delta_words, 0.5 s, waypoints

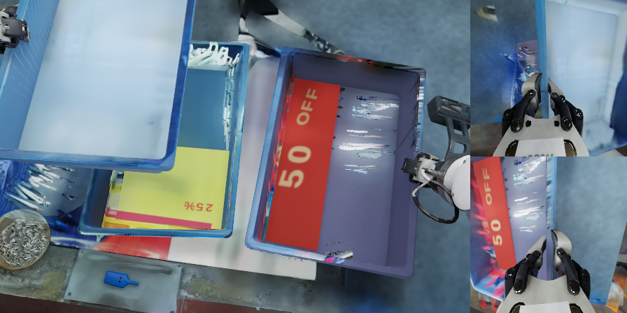R 315 784 309, -11 86 49, 95 23 -20, 4. L -318 584 444, 21 84 51, 98 -19 -8, 5. Camera 891, 0 92 39, 100 0 0

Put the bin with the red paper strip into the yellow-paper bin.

R left 44 up 80 away 13 tipaway 1 cw 1 close 4 L right 0 tipaway 0 close 5
